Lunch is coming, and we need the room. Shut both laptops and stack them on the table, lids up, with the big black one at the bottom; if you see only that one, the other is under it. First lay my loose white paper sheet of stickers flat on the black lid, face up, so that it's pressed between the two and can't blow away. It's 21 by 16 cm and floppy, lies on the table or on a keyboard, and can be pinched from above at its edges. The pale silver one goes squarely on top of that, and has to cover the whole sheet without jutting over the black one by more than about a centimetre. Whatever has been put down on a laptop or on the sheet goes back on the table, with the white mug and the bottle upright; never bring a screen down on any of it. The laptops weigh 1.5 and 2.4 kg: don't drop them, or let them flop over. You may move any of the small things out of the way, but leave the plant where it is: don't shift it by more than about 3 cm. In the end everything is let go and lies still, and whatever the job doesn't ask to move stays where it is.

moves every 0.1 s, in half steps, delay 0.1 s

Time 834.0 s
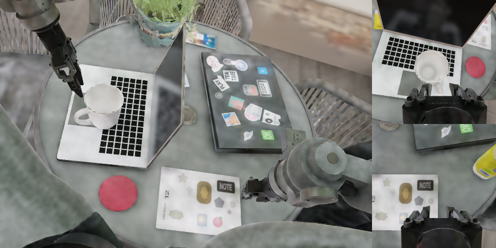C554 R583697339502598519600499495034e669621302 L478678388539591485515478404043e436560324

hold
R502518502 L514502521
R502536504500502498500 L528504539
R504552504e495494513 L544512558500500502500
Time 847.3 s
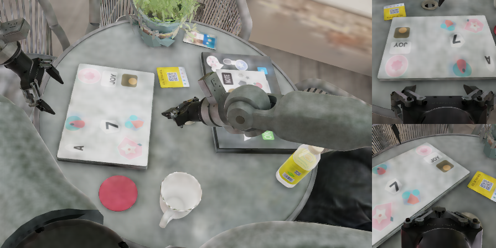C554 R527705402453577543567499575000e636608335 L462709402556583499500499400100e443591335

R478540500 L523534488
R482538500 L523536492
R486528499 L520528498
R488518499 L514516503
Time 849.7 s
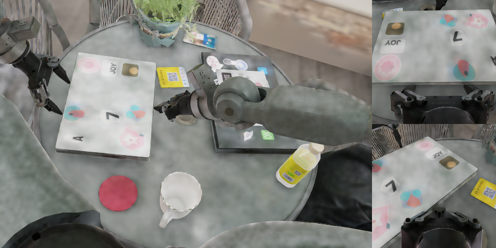C554 R522702403455578543567498574000e633608336 L467705399554584499501498400101e440583332

R438460480499492514500 L556478515505504487500
R440460480499492514500 L556478515505504487500
R440458480501492514500 L556478517505504487500
R438458480501492514500 L556478517503504488500
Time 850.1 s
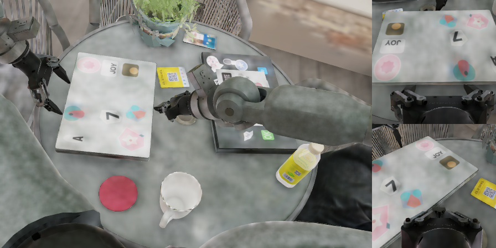C554 R522702402455578542567498574000e633608336 L467705399555584499500499400101e440583332

R438460480501492514500 L556478515503504490500
R440460482501492514500 L556480517505502489500
R440458482499492514500 L556480517505502489500
R438458480499492514500 L556478515505504487500
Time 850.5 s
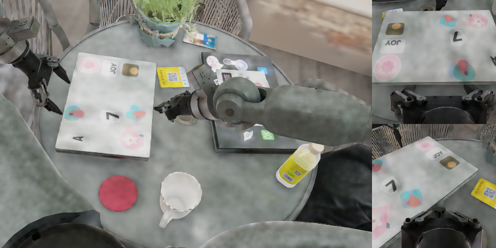C554 R522702402455578543567498574000e633608336 L467705399555584499501498400101e440583332

R438458480501492514500 L556478515505504487500
R438460480501492514500 L556478517505504489500
R448460483501492514500 L566478518503502490500
R458458486501492514500 L576478519503502488500
R477460490499490512500 L597478525505504487500
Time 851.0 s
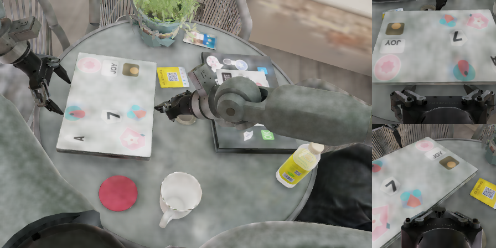C554 R523701403454578543567498574000e634608335 L468705400554584499501498400101e440582333

R492460497501490512500 L611476527505502487500
R504462502501490512500 L628472532505502487500
R508464499501490514500 L631472529505502487500
R510464501501490514500 L634472531505502487500
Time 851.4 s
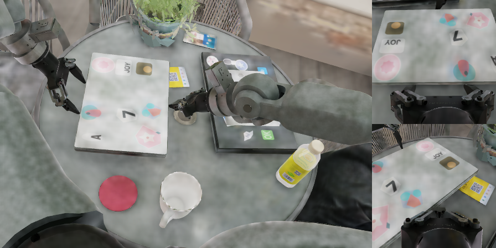C554 R533701406454578542565498576000e641605334 L479706402554584500502498400101e443581335

R510464501501488512500 L635470529503502488500
R509464505501488512500 L636468531505500485500
R509464507501490512500 L638466533505500485500
R509466507501490512500 L638464533505502485500
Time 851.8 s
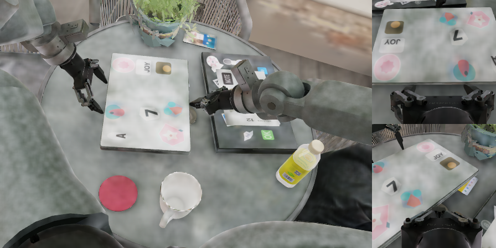C554 R548701410453578541564499577000e649602330 L493706405554584500504498400101e449580338

R509466505501490512500 L640464533505502485500
R507466507501488514500 L640464531505500485500
R505466506501488514500 L637466529505500485500
R505468506501488512500 L639466527505500485500
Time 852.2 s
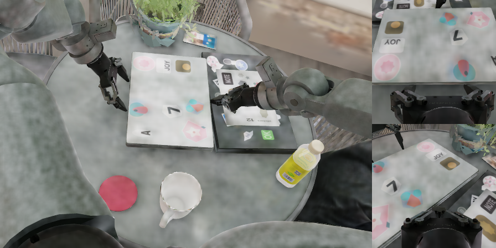C554 R562701415452578540563499578000e654599327 L508706409554584501505498400101e455579342

R505468506501488512500 L639466527505500485500
R505468508499488512500e513506489 L639464527505500485500
R503470508499488512500e511510489 L639462527505500485500
R501468510501490514500 L637462529505500485500
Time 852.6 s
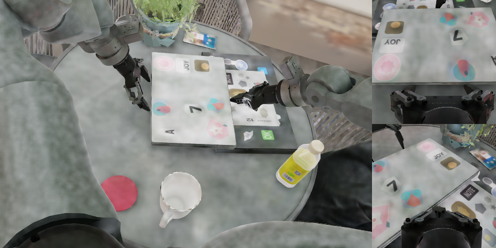C554 R577701419452579539561499579000e659598324 L523706412554584502507498400101e462580345

R499466512503488514500 L635462529503500486500
R499468510501488512500 L635462529503500486500
R501472510501488512500 L637460527505500485500
R501472512501486512500 L637458527505500485500
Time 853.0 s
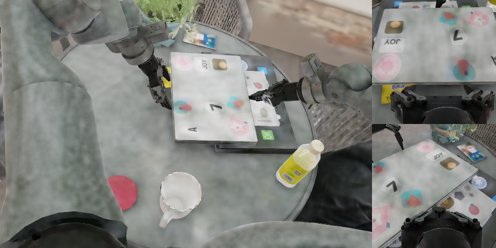C554 R593700424451578538560498580000e661598322 L539707417554584503509498400101e472583349

R501474512501486512500 L639458525505500485500
R501476514501488512500e492520503 L639458525505500485500
R499476514501488512500e488524505 L637460521503500486500
R495474515501488514500 L632460519502500484500
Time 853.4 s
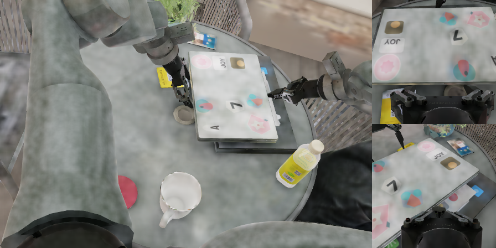C554 R606701428450578537558498581000e661599321 L552706420553584504510499400101e480585350

R492474517501488512500 L628458518502500484500
R473476515501488512500 L610460513503500486500
R459478508501488512500 L595462509503500488500
R442490502501488512500 L579478502501502488500
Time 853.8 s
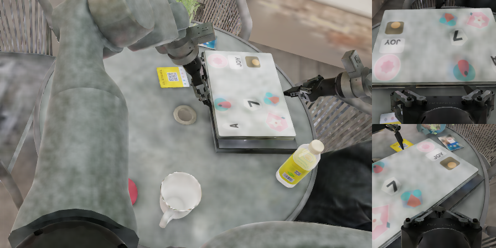C554 R618700431449578537557499582000e659602322 L564706422554584505511499401101e488589351

R429500497501490510500 L568494501501502486500
R425502493501490510500 L560494498501502486500
R427498493501488512500 L558484498503504488500
R447496495501490508500 L548478501503504490500
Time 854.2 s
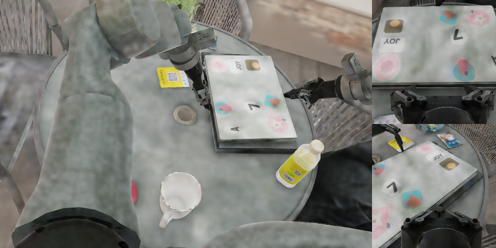C554 R619704432449578537557498582000e658604323 L565711422554584505512498401101e491593351

R463496496499494506500 L534482503501502492500
R476498496498496504500 L520490502502500496500
R490500497498498502500e500512496 L508496503
R504498500500500502500e502512496 L494496503502500498500
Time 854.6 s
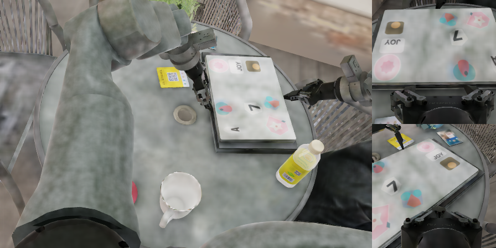C554 R620705431450578536557499582000e657605324 L566711423555584505511498401101e491593351

R516496502 L482496502
R516498500 L484496502
R510500501 L492500503
hold
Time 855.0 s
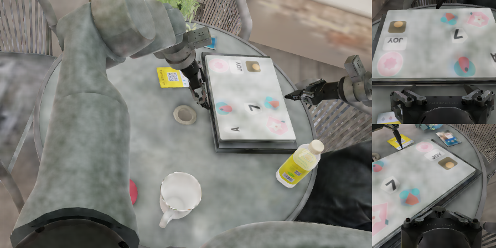C554 R622704432449578537557499582000e658605323 L563710423556583506512499401101e489592351

L504498500
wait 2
R506472499 L496472498
R512444499 L492444499
R522422494500500498531 L482424496
R524418480500500498531 L478420484
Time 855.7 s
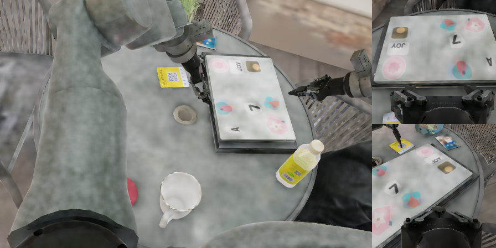C554 R624695431449578536557500582006e662601320 L562700423556583506512499401101e485584351

R525420469500500500540 L477424474
R529426463500500500540 L479426470
R525436465500498500540e545478451 L479438472
R519444470500498500540e536486456 L482446476e456460482
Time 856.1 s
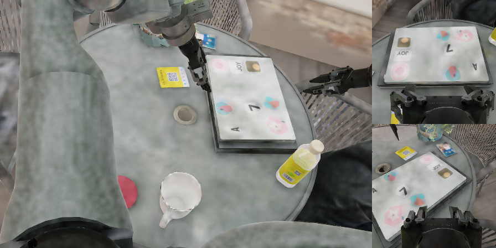C554 R630680424449579536557499582063e671593313 L557684419556583506512499401101e476571349

R507466485502500502539 L490474483e471482491
R502490496502500500526 L501492492
R498500498500500500512 L504502496
R500502500
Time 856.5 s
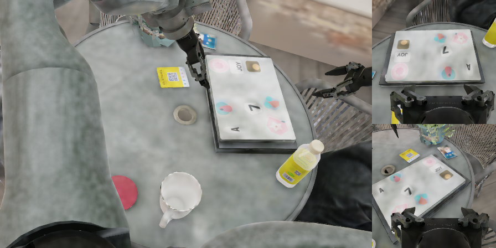C554 R631676423449578536557499582100e674591309 L555681417556583506511499401101e472567347

hold
hold
hold
hold
